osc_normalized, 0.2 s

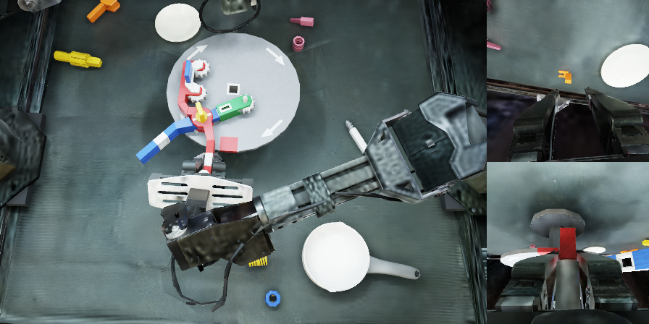R -34 39 124, 72 -5 -70, 6 100 -1, 12. L 330 20 100, 16 -2 -99, -25 97 -6, 33. Camera -263 -23 776, 33 1 -95, 2 -100 0

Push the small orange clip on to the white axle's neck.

[0.000, 0.000, 0.000, 0.000, 0.000, 0.000, 1.00, 0.092, 0.002, -0.141, 0.059, 0.007, -0.166, 0.00]
